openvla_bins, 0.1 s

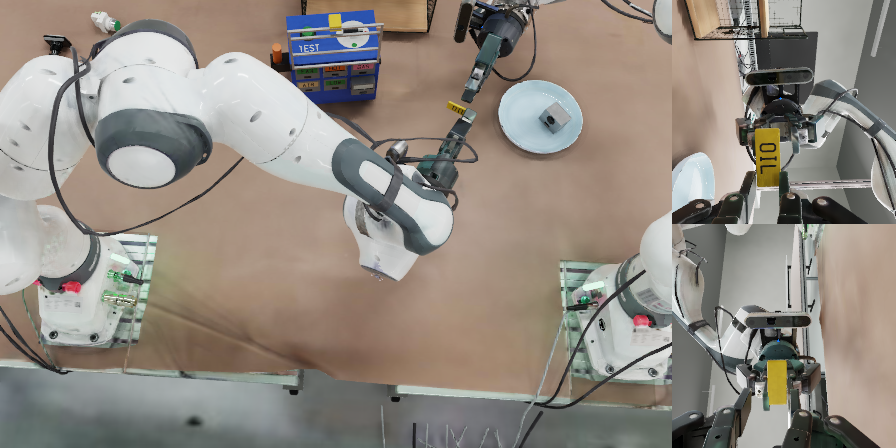R 258 -254 1025, -47 85 -23, 5 29 96, 33. L 249 -197 1009, 51 -81 29, 1 -34 -94, 19. Camera 1061, 0 -34 -94

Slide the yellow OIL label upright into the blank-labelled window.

123 126 128 149 146 130 103 116 121 141 128 121 108 0
